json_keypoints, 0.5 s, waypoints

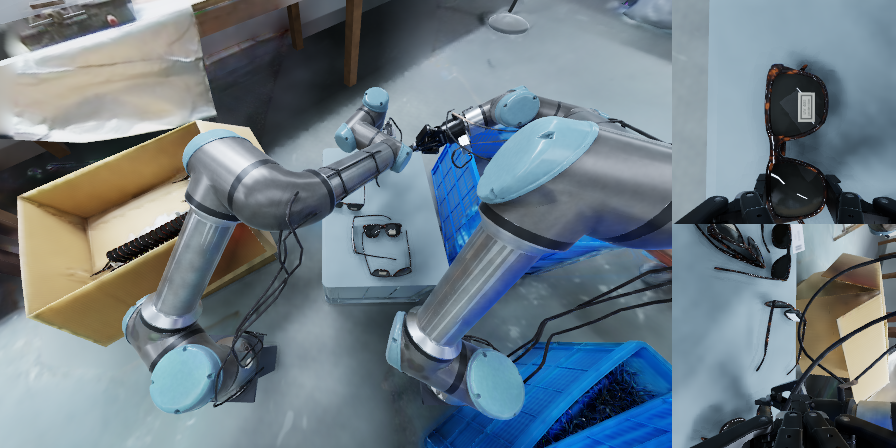R 651 -236 545, -3 83 -56, -3 56 83, 0. L 740 -107 396, 16 -2 -99, -99 -4 -16, 52. Camera 72 6 1129, 45 1 -89, 1 -100 0
{"right": {"points": [654.6, -335.2, 611.8, 651.2, -241.6, 536.1, 650.5, -230.2, 553.0]}, "left": {"points": [720.9, -105.2, 514.7, 704.4, -108.5, 390.6, 775.6, -105.5, 402.0]}}

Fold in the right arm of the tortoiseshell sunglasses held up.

{"right": {"points": [654.6, -335.2, 611.8, 651.1, -241.5, 536.2, 650.5, -230.3, 552.8]}, "left": {"points": [720.2, -105.4, 513.8, 696.2, -109.0, 388.4, 782.2, -105.4, 402.1]}}
